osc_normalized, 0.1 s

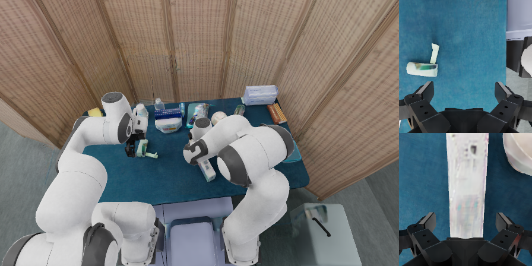R 385 -60 76, -1 0 -100, 43 -90 0, 85. L 319 253 302, -5 0 -100, -100 -2 5, 85. Camera -160 -35 1172, 54 -1 -84, -1 -100 1

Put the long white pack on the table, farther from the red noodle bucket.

[0.002, -0.001, -0.029, 0.000, 0.000, 0.000, -1.00, 0.000, 0.000, 0.000, 0.000, 0.000, 0.000, -1.00]
